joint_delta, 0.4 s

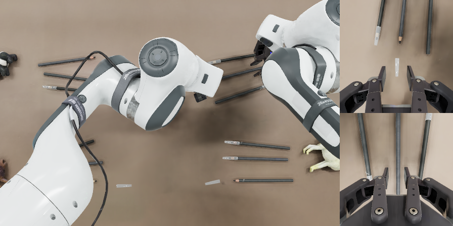R joints 1 34 10 -92 6 126 -96, 671 -251 28, -4 18 -98, 97 24 0, 31. L joints -27 41 -16 -80 0 136 35, 632 -75 62, 11 -29 -95, -94 -35 0, 40. Camera 437 13 883, 12 -1 -99, -1 -100 1

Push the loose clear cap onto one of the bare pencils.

R505508498502496507505501 L504503498480501521507501
